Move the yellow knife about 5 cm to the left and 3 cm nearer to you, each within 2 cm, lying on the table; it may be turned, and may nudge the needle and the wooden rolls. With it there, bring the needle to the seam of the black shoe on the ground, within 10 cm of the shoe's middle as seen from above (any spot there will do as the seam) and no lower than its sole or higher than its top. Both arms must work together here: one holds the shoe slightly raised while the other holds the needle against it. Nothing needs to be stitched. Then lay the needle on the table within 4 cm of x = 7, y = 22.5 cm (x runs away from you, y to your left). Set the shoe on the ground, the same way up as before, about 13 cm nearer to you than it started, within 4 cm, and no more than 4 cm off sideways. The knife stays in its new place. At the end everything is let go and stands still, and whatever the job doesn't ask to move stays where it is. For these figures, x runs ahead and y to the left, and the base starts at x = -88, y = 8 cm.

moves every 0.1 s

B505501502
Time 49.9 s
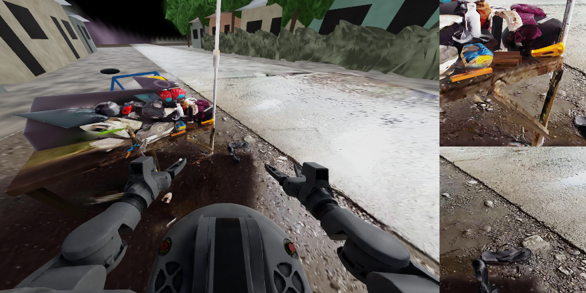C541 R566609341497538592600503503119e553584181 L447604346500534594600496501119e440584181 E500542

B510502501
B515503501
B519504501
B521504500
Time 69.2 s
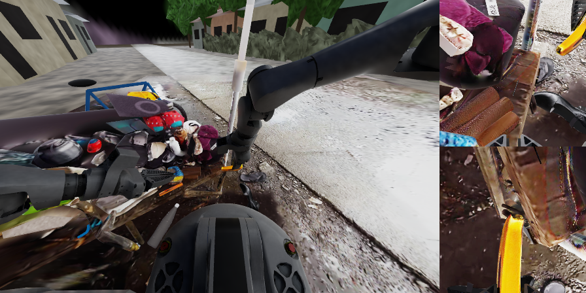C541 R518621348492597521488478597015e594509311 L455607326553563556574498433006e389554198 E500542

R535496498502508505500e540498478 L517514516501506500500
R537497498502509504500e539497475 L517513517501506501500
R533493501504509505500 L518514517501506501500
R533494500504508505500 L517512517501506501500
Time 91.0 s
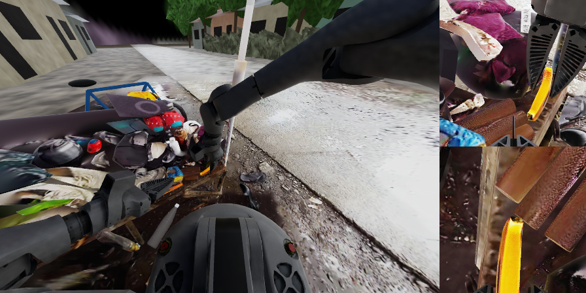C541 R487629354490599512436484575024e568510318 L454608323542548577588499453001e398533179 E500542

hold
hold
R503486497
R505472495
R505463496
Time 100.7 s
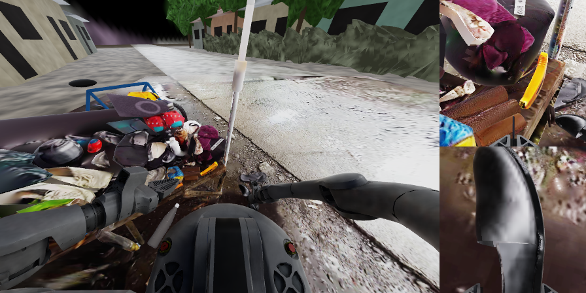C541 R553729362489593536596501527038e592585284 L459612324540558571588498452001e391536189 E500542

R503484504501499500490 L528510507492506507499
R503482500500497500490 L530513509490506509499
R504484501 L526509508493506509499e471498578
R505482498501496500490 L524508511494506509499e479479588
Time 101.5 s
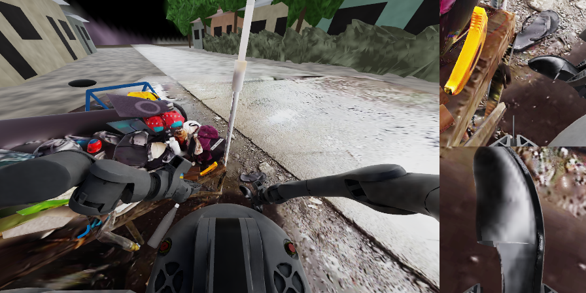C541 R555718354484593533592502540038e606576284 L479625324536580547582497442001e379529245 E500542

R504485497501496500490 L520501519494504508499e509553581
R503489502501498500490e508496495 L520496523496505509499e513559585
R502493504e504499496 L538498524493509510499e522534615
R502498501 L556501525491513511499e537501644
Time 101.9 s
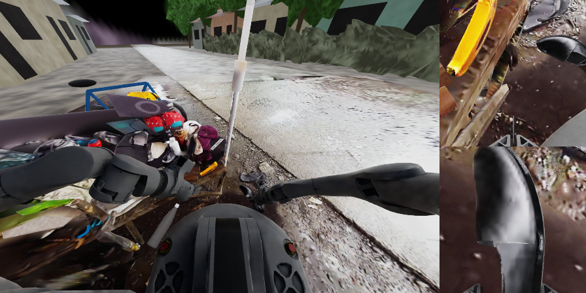C541 R556715353482593533590502543038e609573282 L478630326532585543585495447001e380538255 E500542

L558500524491516513499e544478647
L558507524494516514499e550474643
L554515525497515515499e555473634
L548524525499514516499e558474622
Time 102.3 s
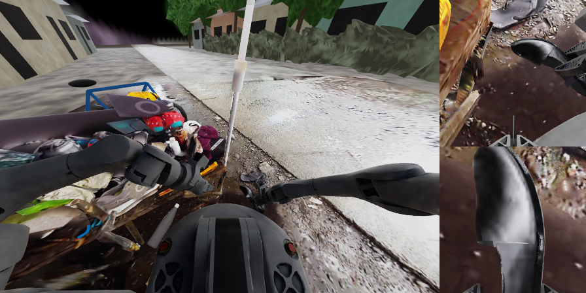C541 R556715353483593533590502543038e609573282 L493634328535587534582488445001e386544275 E500542

L532520523501512516499e551467600
L525525524504509515499e549472581
L522528528506506511499e545483562
L524525530506503506499e538496542
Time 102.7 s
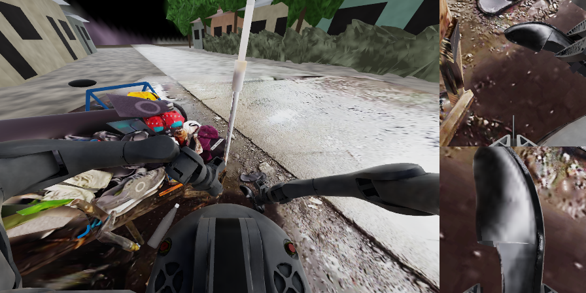C541 R556715353483593533590502543038e609573282 L502646333527591532579499438001e399541298 E500542

L518508520504501501499
L517513508
L520523507
L524529505500500499499e524512515
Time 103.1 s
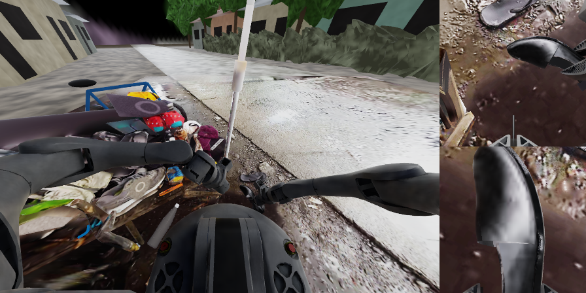C541 R556715353483593533590502543038e609573282 L509653339526590535579501438001e408544305 E500542

L516519501e516502511
L517514507
L521521511
L524528507500500499499
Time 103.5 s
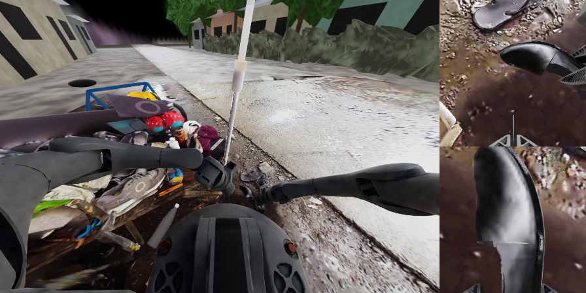C541 R556715353483593533590502543038e609573282 L516661342527589536579501439001e416548309 E500542

L516519501
L513520503500500499499
L515526508501500499499
L518532508501500499499e522514505
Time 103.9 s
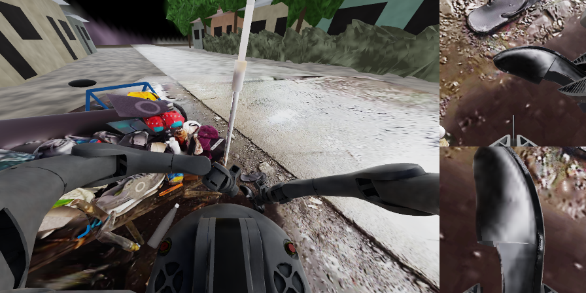C541 R556715353483593533590502543038e609573282 L521671346527589537579501439001e422553310 E500542

L513520503
L512518506501501498499
L513526511502501498499
L513533510502500498499
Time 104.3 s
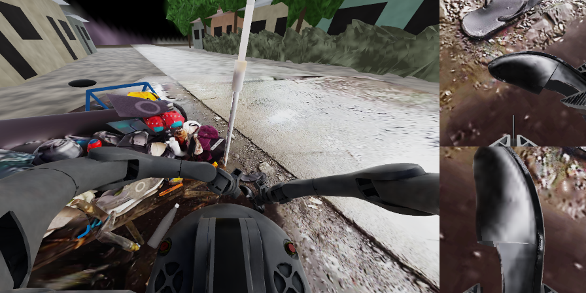C541 R556715353483593533590502543038e609573282 L526680350529587539579501439001e428558311 E500542

L510520504
L509521504
L512528510501501499499
L514533511502501498499
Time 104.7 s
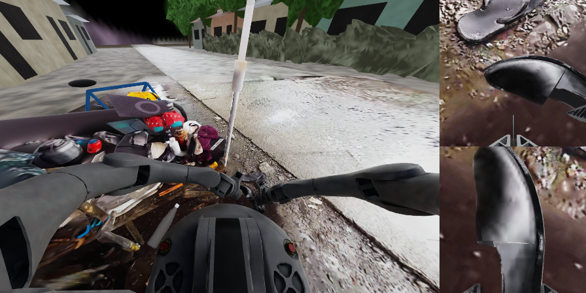C541 R556715353483593533590502543038e609573282 L529690355531586541579501439001e435563310 E500542

L510520504
L510520504
L512527509502501499499
L513531509502501498499e523522490
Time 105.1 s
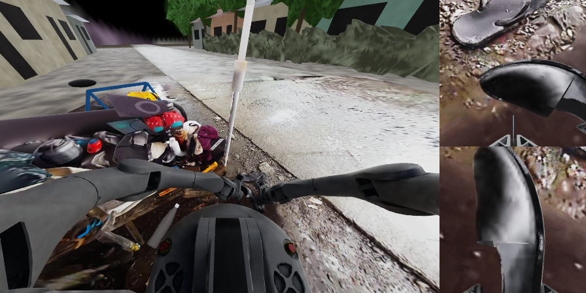C541 R556715353483593533590502543038e609573282 L533700359532584543579501439001e442568308 E500542

L510521503e515516491
L507519499
L507519501
L508517501
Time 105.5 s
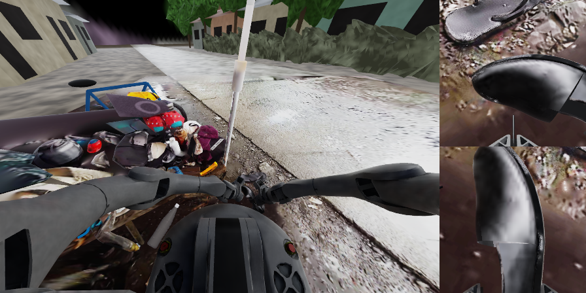C541 R556715353483593533590502543038e609573282 L535707361533584543579500439001e448573306 E500542

L506511499
L505509498
L504510499
L504510498
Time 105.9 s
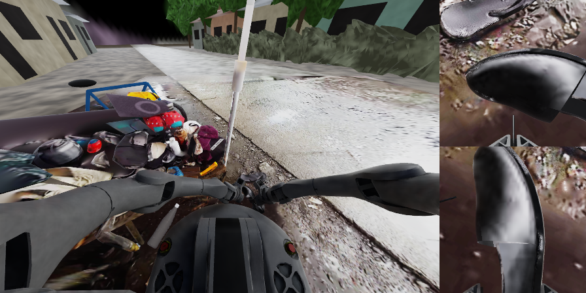C541 R556715353483593533590502543038e609573282 L536711361533584543579500439001e452574304 E500542

L504508498
L503506498
L503506498
L503506499
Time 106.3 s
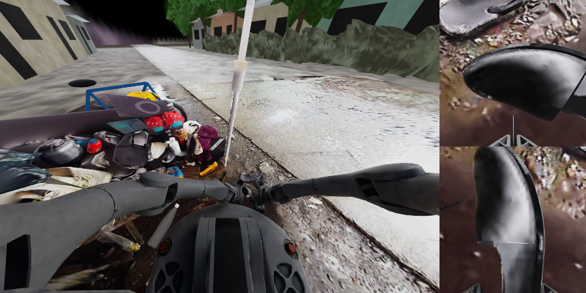C541 R556715353483593533590502543038e609573282 L537714361533584543579500439001e455575303 E500542

L503506499
L503504498
L503502498
L502501498
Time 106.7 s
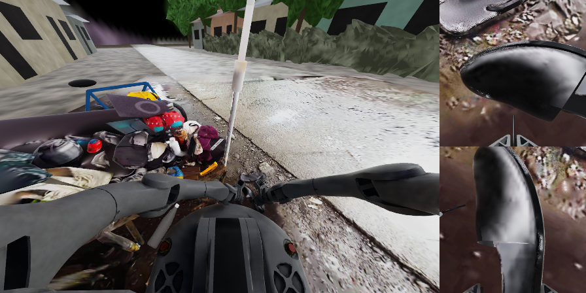C541 R556715353483593533590502543038e609573282 L537715362533584543579500439001e457576303 E500542

L502501498
L502501498
L502500498
hold
hold
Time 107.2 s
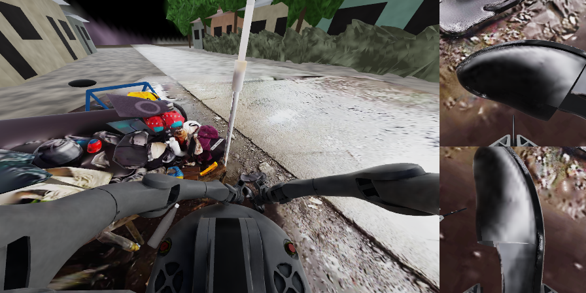C541 R556715353483593533590502543038e609573282 L538715361533584542579500439001e457576303 E500542

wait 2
L501500501
L502500502
L502500503
L503500504
L503500504
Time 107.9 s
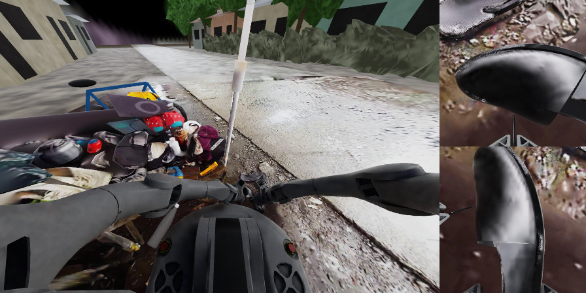C541 R556715353483593533590502543038e609573282 L539715362533584543579500439001e459576302 E500542

L503500504
L503500503
L503500503
L502499502
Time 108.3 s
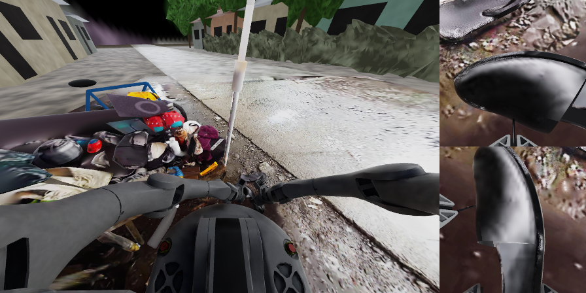C541 R556715353483593533590501543038e609573282 L540716363533584543579500438001e460576302 E500542

hold
hold
hold
L495487497
L491474493
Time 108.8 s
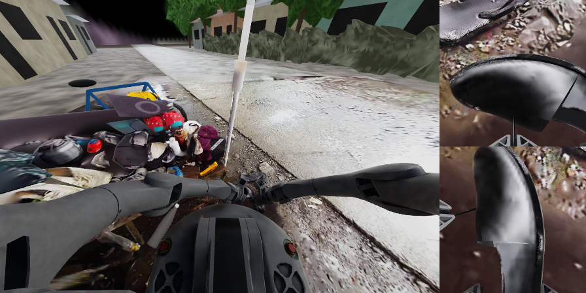C541 R556715353483593533590501543038e609573282 L540712361534584542578499438001e457575304 E500542

R500503493500497500490 L485469492
R500506486500495500490 L484468491
R500507486500497500490 L487477494
R499506487500497500490 L487477494500498501499e473496500
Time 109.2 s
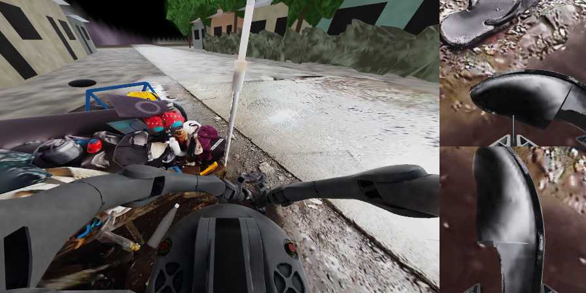C541 R556716350481593533588501547038e610574281 L535700358534584543579500438001e443571307 E500542

R499507486500496500490 L486472490e470495498
R500508484499496500490 L485472483499498501499
R499505489 L488482489
R499505489500497501490 L489479493
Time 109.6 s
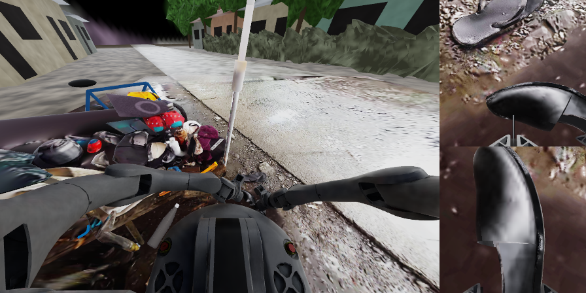C541 R556718346480593532586501551038e611574280 L531691353532584543580500440001e433568306 E500542

R499506487500496501490 L486473489499499501499
R500508484499496500490 L485468488
R499505489 L489479493
R499505489500498500490 L489479493500498501499e483496495
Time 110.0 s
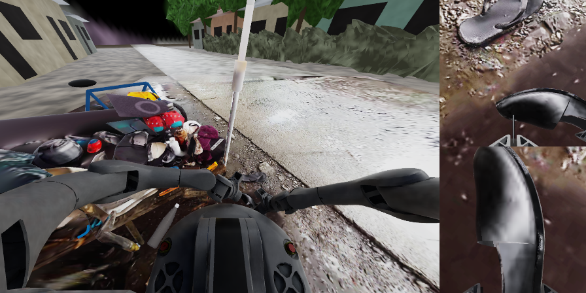C541 R556720342478593531583501555038e611574279 L527680349531585543581500441001e425564306 E500542

R499506487500497500490 L487472491e481494494
R500507484500496500490 L486471485498499501499
R499505488500497501490 L489481490
R500506489499498501490 L490477498502495500499
